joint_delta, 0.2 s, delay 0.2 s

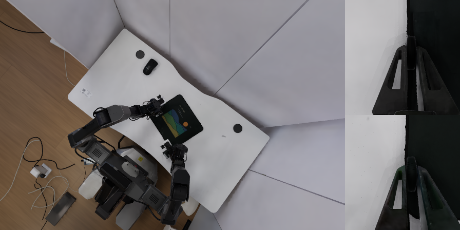R joints 29 123 -38 -30 21 -38, 292 -85 21, 19 58 -79, 95 -32 0, 9. L joints -28 135 -72 -14 8 -6, 455 102 24, 56 -20 -81, -32 -95 1, 8. Camera 345 -74 1369, 8 6 -99, 63 -78 0

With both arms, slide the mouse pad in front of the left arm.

R510493492512494506491 L507483527485500503492
